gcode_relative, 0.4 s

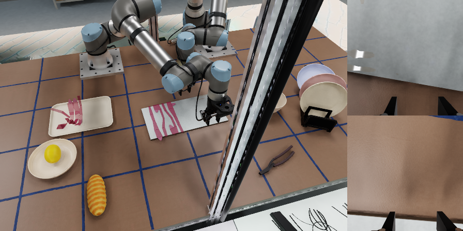R 658 116 53, 1 1 -100, 14 -99 0, 48. L 420 49 44, 2 0 -100, 23 -97 0, 48. Camera 1324 -241 918, -65 16 -75, 25 97 0

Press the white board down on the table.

T1 G91 G1 X-48.4 Y-76.0 Z37.9 A0.1 B0.4 C-31.5 S35.6
T2 G91 G1 X54.4 Y68.8 Z0.8 A3.7 B-15.5 C-6.9 S0.1
